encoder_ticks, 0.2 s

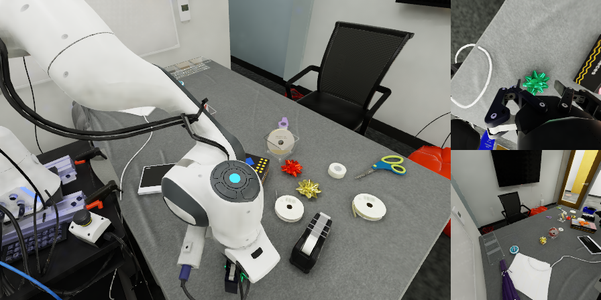R joints -41 48 -17 -95 22 139 -24, 379 -548 29, 0 3 -100, 73 68 2, 88. Camera 258 -721 611, 40 61 -68, 81 -59 -5
1581,2595,1860,970,2294,3629,1773,88

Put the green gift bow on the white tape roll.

1583,2622,1859,990,2296,3650,1788,87
